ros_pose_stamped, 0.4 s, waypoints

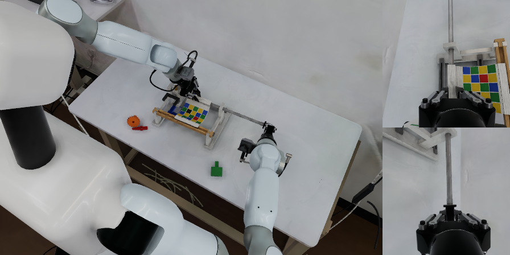R 646 -295 114, 80 23 -55, 56 4 83, 21. L 625 8 118, 30 -29 -91, -95 -6 -30, 19. Camera -99 -422 1183, 46 30 -84, 52 -85 -2
right_pose: {position: {x: 0.6456, y: -0.2952, z: 0.1144}, orientation: {x: 0.572, y: 0.671, z: 0.392, w: 0.262}}
right_gripper: {position: 0.0212}
left_pose: {position: {x: 0.6249, y: 0.0082, z: 0.1177}, orientation: {x: -0.697, y: 0.684, z: -0.216, w: 0.002}}
left_gripper: {position: 0.0188}

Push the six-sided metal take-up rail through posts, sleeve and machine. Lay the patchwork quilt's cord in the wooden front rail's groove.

right_pose: {position: {x: 0.6442, y: -0.2912, z: 0.1146}, orientation: {x: 0.545, y: 0.650, z: 0.435, w: 0.302}}
right_gripper: {position: 0.0000}
left_pose: {position: {x: 0.6260, y: 0.0058, z: 0.1190}, orientation: {x: -0.695, y: 0.686, z: -0.217, w: 0.000}}
left_gripper: {position: 0.0000}
